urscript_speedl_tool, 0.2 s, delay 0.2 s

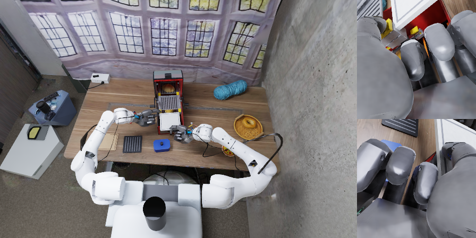R -25 1141 617, -95 10 31, -6 -99 12, 3, tips -37 -159 229, -38 -168 231, -15 -137 142, 7 -135 145, 23 -142 130. L -96 1144 732, 97 0 25, 0 100 0, 24, tips -36 147 230, -36 184 231, -12 139 145, 10 140 147, 28 145 133. Camera 1350, 2 86 52, 100 -2 0

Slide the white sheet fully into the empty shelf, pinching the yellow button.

speedl(in_tool([0.025, -0.002, 0.001, 0.00, 0.03, 0.01]), a=5) # right
rq_move(255) # right
set_thumb([0.000, 0.000, 0.000]) # right
set_index([0.000, 0.000, 0.000]) # right
set_middle([0.000, 0.000, 0.000]) # right
set_ring([0.000, 0.000, 0.000]) # right
set_little([0.000, 0.000, 0.000]) # right
speedl(in_tool([-0.003, -0.001, 0.001, 0.00, 0.00, 0.00]), a=5) # left
rq_move(255) # left
set_thumb([0.000, 0.000, 0.000]) # left
set_index([0.000, 0.000, 0.000]) # left
set_middle([0.000, 0.000, 0.000]) # left
set_ring([0.000, 0.000, 0.000]) # left
set_little([0.000, 0.000, 0.000]) # left
